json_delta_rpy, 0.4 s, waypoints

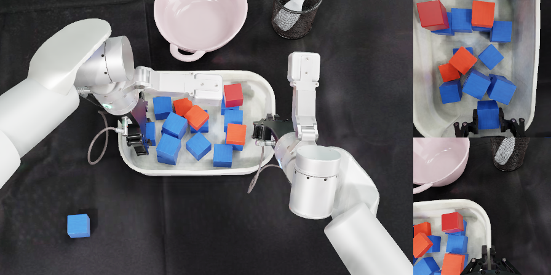R 505 -114 64, 65 8 -76, -4 -99 -14, 4. L 495 100 72, -1 -17 -99, -100 2 1, 29. Camera 91 22 1110, 35 -2 -94, -6 -100 0

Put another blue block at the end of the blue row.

{"right": {"position": {"x": 0.1, "y": 0.0, "z": 0.0}, "grip": 0.00}, "left": {"position": {"x": 2.8, "y": 1.5, "z": 36.5}, "rotation": {"roll": -0.3, "pitch": -0.7, "yaw": 0.0}, "grip": 0.00}}
